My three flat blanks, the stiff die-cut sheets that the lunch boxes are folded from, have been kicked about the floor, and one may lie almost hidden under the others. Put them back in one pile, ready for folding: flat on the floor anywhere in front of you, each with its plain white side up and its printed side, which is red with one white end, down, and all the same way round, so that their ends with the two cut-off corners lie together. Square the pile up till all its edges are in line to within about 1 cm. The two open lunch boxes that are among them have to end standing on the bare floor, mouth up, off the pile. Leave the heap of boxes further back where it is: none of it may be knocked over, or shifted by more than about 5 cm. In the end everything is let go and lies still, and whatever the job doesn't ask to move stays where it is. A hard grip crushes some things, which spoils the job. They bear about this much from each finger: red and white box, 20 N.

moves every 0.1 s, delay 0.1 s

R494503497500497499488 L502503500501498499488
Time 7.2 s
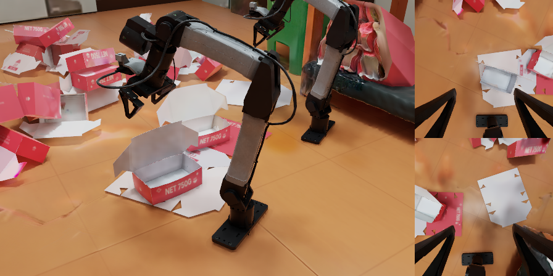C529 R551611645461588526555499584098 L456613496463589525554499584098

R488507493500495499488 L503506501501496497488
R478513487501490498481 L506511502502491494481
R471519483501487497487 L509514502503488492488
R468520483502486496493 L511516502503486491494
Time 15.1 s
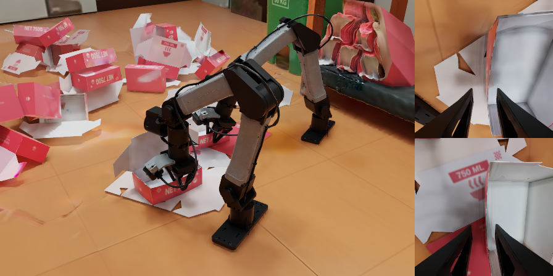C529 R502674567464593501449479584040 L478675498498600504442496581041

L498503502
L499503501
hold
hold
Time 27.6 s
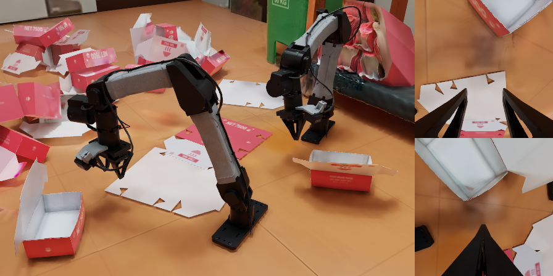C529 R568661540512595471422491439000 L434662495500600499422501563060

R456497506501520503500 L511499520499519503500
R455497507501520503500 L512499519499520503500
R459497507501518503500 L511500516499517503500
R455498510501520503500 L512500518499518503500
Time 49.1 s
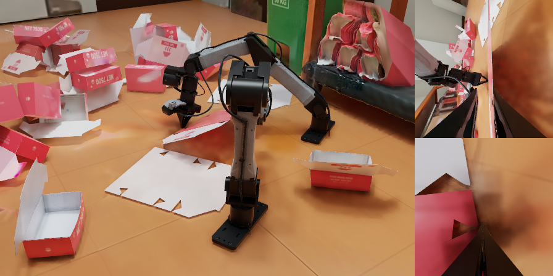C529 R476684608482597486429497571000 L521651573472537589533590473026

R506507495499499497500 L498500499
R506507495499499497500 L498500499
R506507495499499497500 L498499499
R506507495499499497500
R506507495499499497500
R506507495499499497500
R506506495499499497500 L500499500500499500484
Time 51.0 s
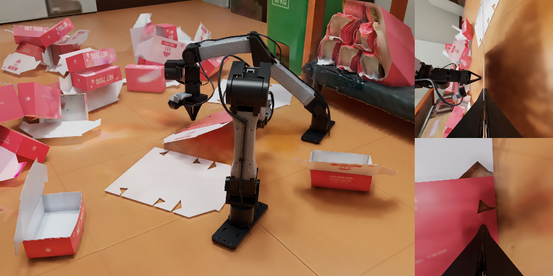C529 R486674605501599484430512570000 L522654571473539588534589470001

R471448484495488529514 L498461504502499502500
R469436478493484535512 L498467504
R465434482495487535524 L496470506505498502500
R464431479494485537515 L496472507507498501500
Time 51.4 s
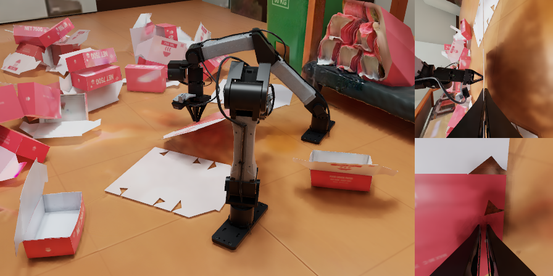C529 R489672600497597477422512562019 L523649571474542587534588467001

R465431476493484539508 L497476506506498501500
R466438482495487535515 L497478507506498501500
R466431480495486537515 L497478507506498501500
R464435487496489535508 L497477507507498501500
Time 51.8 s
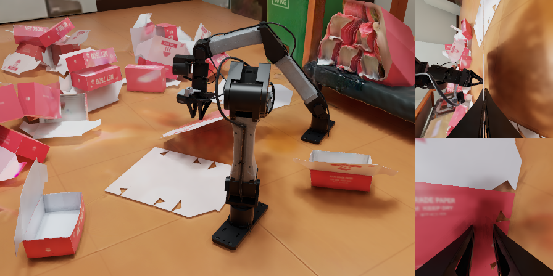C529 R489667594489595469415507552041 L522648571473542587534588467001

R469432483495487536500 L497480506506499501500
R472427478494484538515 L498483505506499501500
R473432481495487535515 L498486504505499501500
R476429477495485536508 L498488504504499500500
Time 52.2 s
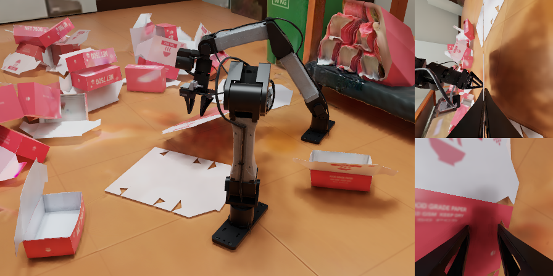C529 R489660590480590463409497542055 L522646571473540587533589469001

R479427475494483538515 L491488502504497500500
R479433480495486534515 L491492501503498500500
R482429477495484535509 L484491498502496500500
R484430477495485534516 L473489495501494499500
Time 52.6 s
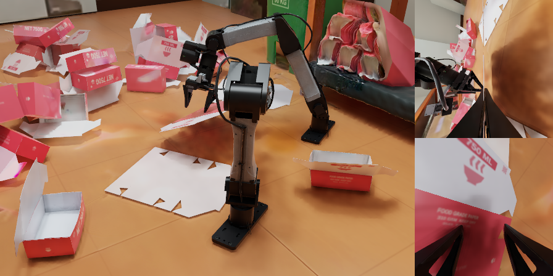C529 R488653585471585455406485532070 L520643572471538588534590472001

R489430477495484535515 L464488492501492499500
R492430477496484534508 L457486490500491499500
R494434478496485531506 L455485488500491499500
R495440480497486529506 L456486487500491499500
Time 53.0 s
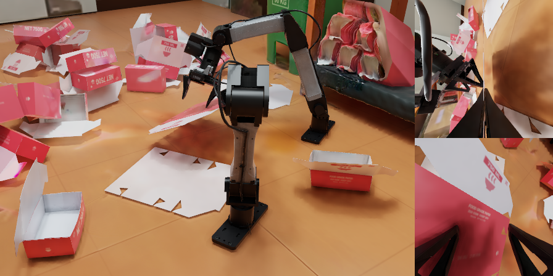C529 R489644579463576447407469521087 L508641568464540584538589474001

R498443481497487527500 L456485487501490500500
R499450485498490523500 L467485491502492500500
R499453487498492520500 L466483490503492500500
R499457489499494518500 L463480487504491499500
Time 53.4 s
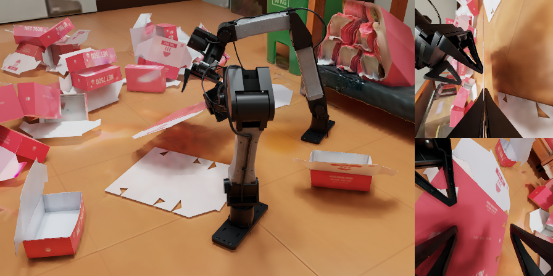C529 R489638576460571442410459513089 L497641564458544579539588472001

R499459490499495517500 L456479484504489499500
R500461492499496516500 L465478488505490499500
R500464493499496514500 L466474488507490498500
R501467494499497512500 L464472486508489498500
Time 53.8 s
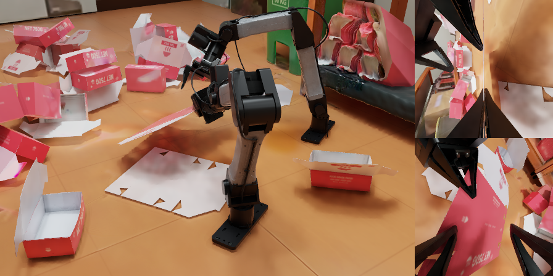C529 R489636575457568440412455512090 L487642558453549574542586470001

R501468495500497512500 L456470481509487497500
R502469496500498511500 L464468487511488498500
R503470496500498510500 L465463487514487498500
R498467497500499512500 L470472484511489496500
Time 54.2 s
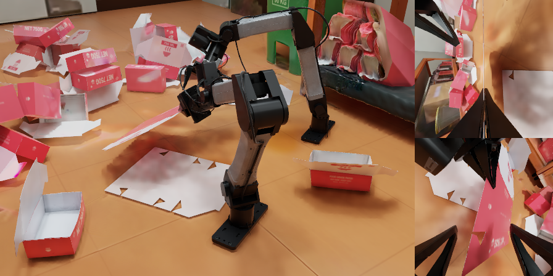C529 R492637573461569439410458509090 L474632552443543570544588482001

R490463501500500515500 L472498476503491491500
R491473502500500511500 L477503479501492491500
R491486502500501506500 L480502478502492490500
R494495502500501503500 L482500476503492488500
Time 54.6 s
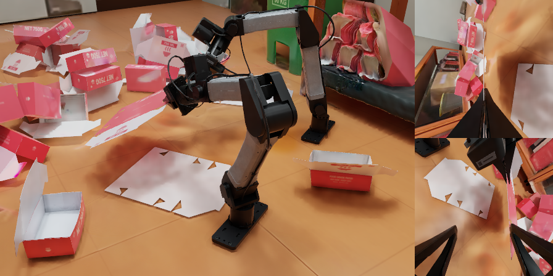C529 R491629573455565439415449509090 L464626545436540566546588492001

R494497502 L480501472503492485500
R494497502 L484502473505493481500
R495497501 L489503476507495478500
R495498501 L498510485505498479500
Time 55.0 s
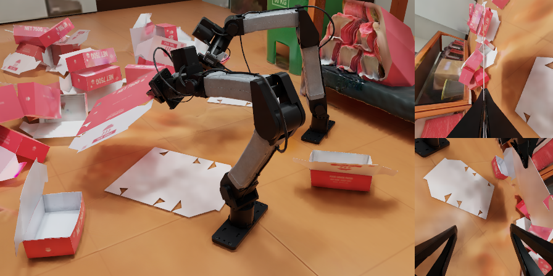C529 R490629573454564439415448509090 L453616535429536560551586509001

R496498501 L502507492509500478500
R497499501 L505504497512501476500
L506497501516501474500
L508493506519502473500
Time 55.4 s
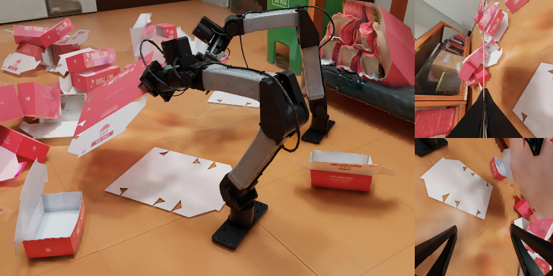C529 R489628573453563439416446509090 L450607530429534562558578524001

L512495514519504472500
R500502501 L513500518519506470500
L514503523518507469500
L515503525517508468500
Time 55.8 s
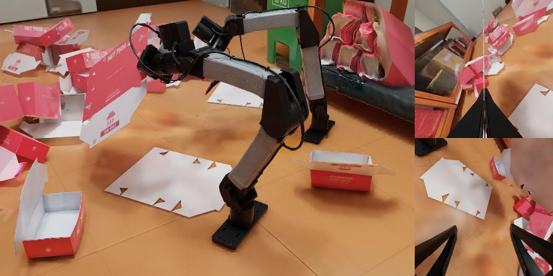C529 R489628573453563439416446509090 L451594533434527571568561540001

L517503526516509467500
L519504528516510467500
L521507529515512466500
L521510530513512465500
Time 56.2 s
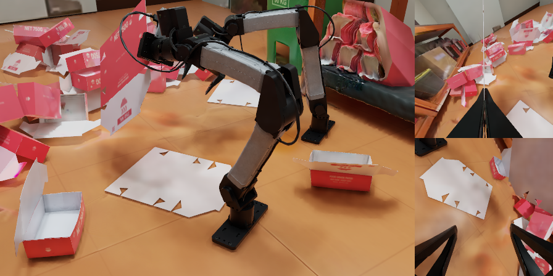C529 R489628573453563439416446509090 L453584538443522579579539547001

L523512531511514464500
L524513531510514463500
L524518528508514462500
L523523526506514461500
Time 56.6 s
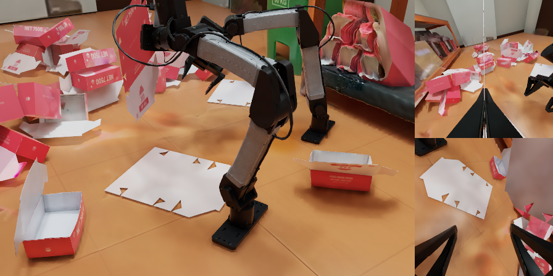C529 R489628573453564439416446509090 L458577544455519587589513543001

L521530523502514460500
L519535520500513459500
L514544513497512459500
L511551507495511458500
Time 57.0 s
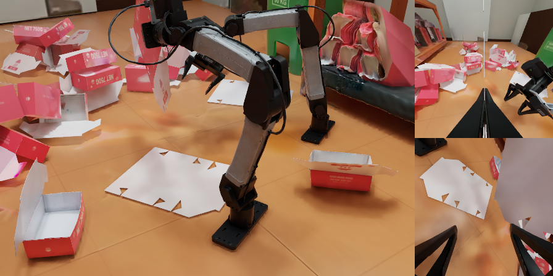C529 R489628573453564439416446509090 L461577549469522592593486535001

L504560497492508458500
L501565490491507458500
L504555493492506466500
L505556490492506468500
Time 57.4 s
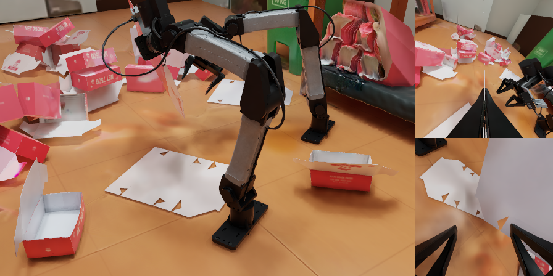C529 R489628573453564439416446509090 L458586545476532592586464535001

L505560487492506469500
L501566482491504467500
L500570479491503467500
L502569478493504467500
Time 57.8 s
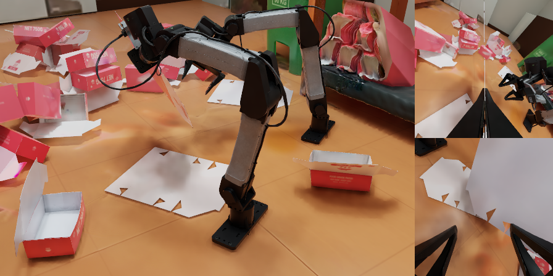C529 R489628573453564439416446509090 L454595539480539590579452538001

L504567476494504468500
L508555483496505473500
L510553483498504473500
L511552480500504473500
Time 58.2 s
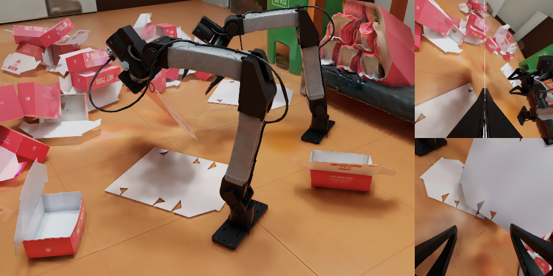C529 R489628573453564439416446509090 L450606531483545588570443543001

L508555474500502471500
L510549481501503473500
L513547482503503473500
L514546480505502473500
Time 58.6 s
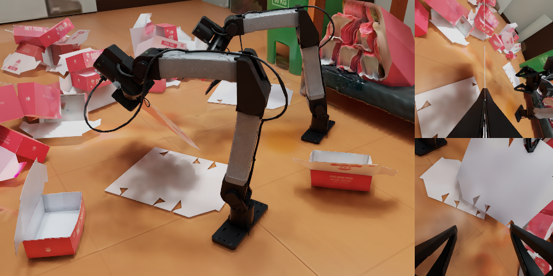C529 R489628573453564439416446509090 L447615522485548586562436547001

L512548474506500472500
L513542481506501474500
L515541482509501474500
L516539481511500474500
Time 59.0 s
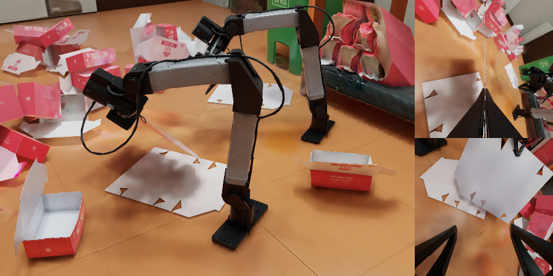C529 R489628573453564439416447509090 L443624513485549586552430549001

L514542475513498473500
L516535483512499475500
L517533485514499475500
L518528488516499477500
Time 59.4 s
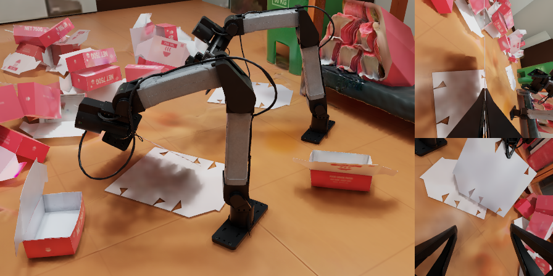C529 R489628573453564439416447509090 L441633504484547587543424549001

L517528486517497476500
L517526488516497477500
L518520495516498479500
L519516499516499480500
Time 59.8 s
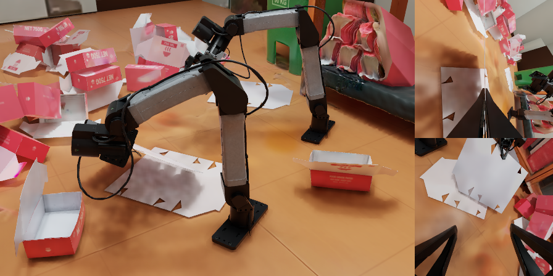C529 R489628573453564439416447509090 L439640496483544588536420547001

L519514501515499480500
L519513501515499480500
L519512502515498480500
L519511503515498480500
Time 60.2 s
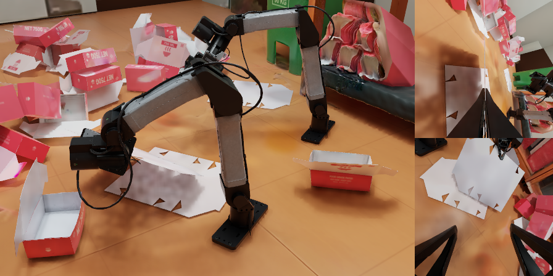C529 R489628573453564439416447509090 L439643493482542589533418546001

L518510503515498480500
L518510504515498480500
L518508506515498481500
L519505508514499482500
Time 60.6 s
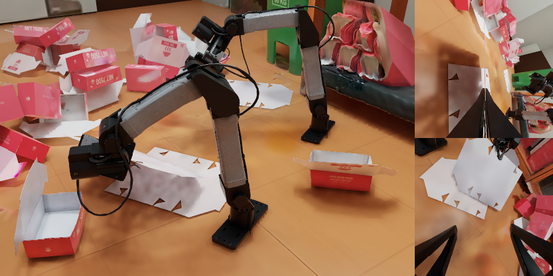C529 R489628573453564439416447509090 L438645491482541589531416545001

L519504509514499482500
L519504509514499482500
L519504509514499482500
L519504510514499482500
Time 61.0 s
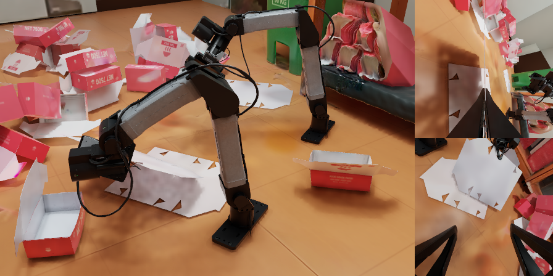C529 R489628573453564439416447509090 L439645491482540590530415543001

L517503509512499483500
L513498507509499487500
L509494505507499491500
L507495503504500494500
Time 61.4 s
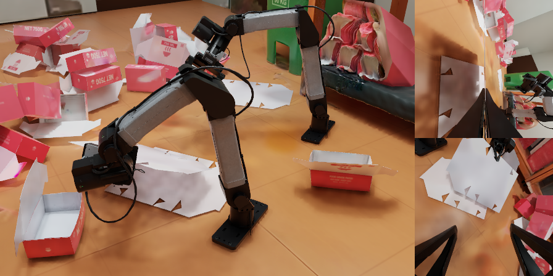C529 R489628573453564439416447509090 L442646493486534593521409536001

L505498502502500495500
L503500501
hold
hold
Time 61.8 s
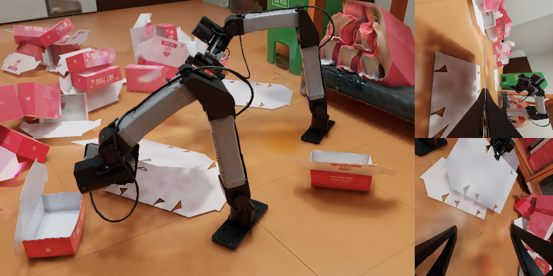C529 R489628573453564439416447509090 L443646494487532594517407534001

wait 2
L504504500
L509506501500500500500
L522512503501500500500
L531515505502500501500
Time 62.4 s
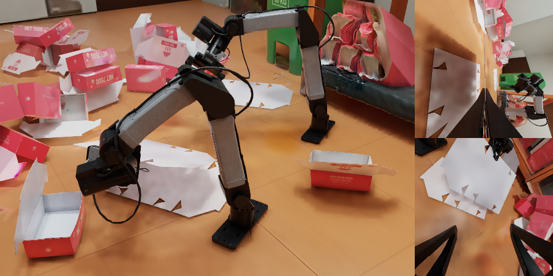C529 R489628573453564439416447509090 L447649494489532594512406533001

L524508503501500504500
L522505503501500507500
L520505502501500508500
L523508503502500507500
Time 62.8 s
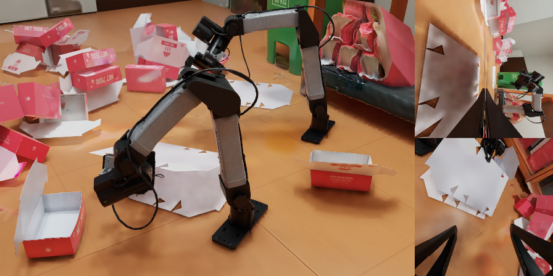C529 R489628573453564439416447509090 L457654496490530595508405531001

L517509502501500507500
L511509501501500508500
L507509500500500508500
L505508499500499508500
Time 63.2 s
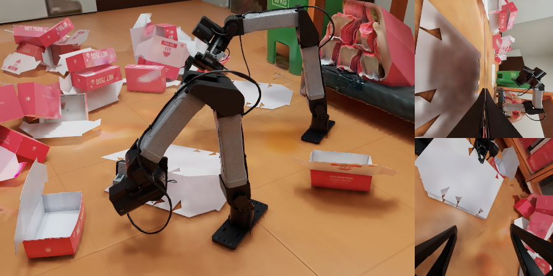C529 R489628573453564439416447509090 L463658497490528596508404529001

L501507499499499507500
L499507499499500506500
L497507499499500506500
L497508499500500505500
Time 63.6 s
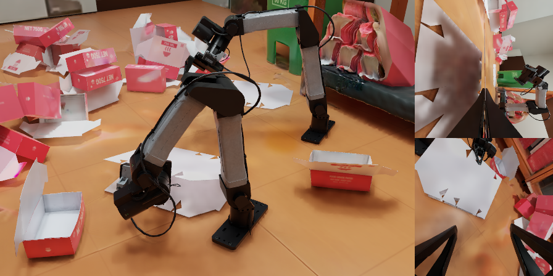C529 R489628573453564439416447509090 L464660497489528595511405529001

L498508499500500504500
L498506499500500503500
L498505499500500504500
L499503499500499504500
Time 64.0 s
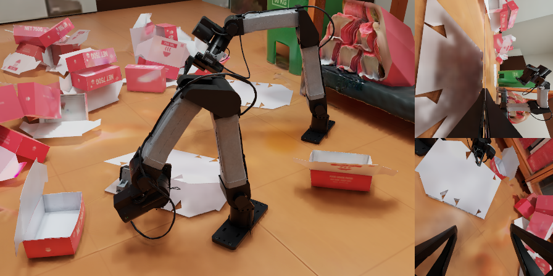C529 R489628573453564439416447509090 L464662497489527596511405529001

L499502499500499503500
L499501499499499503500
L497500499499500503500
L498499499
